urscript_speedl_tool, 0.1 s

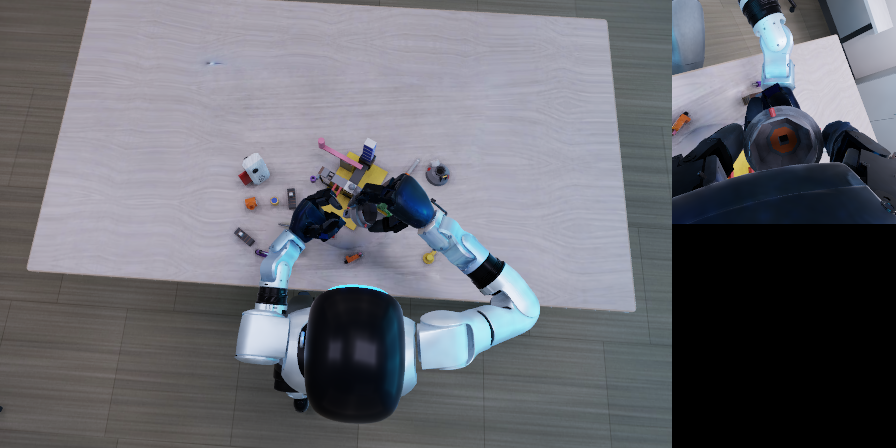R 50 744 191, -80 58 -14, -57 -68 45, 60, tips -21 54 129, -21 125 127, -51 51 53. L 2 789 206, 72 -68 -14, 26 7 96, 22, tips 2 68 126, 3 96 131, 43 43 56. Camera 996, 0 97 23, 100 0 0

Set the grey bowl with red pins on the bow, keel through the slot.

speedl(in_tool([0.000, 0.000, 0.000, 0.00, 0.00, 0.00]), a=5) # right
rq_move(213) # right
set_thumb([0.000, 0.000, 0.000]) # right
set_index([0.000, 0.000, 0.000]) # right
set_middle([0.000, 0.000, 0.000]) # right
speedl(in_tool([-0.015, -0.002, 0.008, 0.00, 0.00, 0.00]), a=5) # left
rq_move(178) # left
set_thumb([0.000, 0.000, 0.000]) # left
set_index([0.000, 0.000, 0.000]) # left
set_middle([0.000, 0.000, 0.000]) # left
